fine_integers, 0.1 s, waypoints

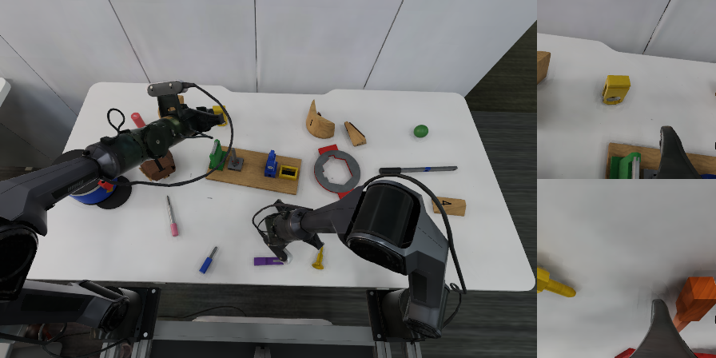R 218 -113 19, 33 -38 -87, 74 67 -2, 39. L 423 153 237, 77 -26 -57, -10 -95 30, 32. Camera -12 3 765, 44 -2 -90, 0 -100 2
21800,-11317,1861,10680,24308,-3044,3860,42272,15302,23704,25373,522,12402,3161

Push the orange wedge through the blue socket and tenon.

21737,-11313,1881,11025,24162,-2958,3311,42256,15316,23675,25349,562,12405,3254
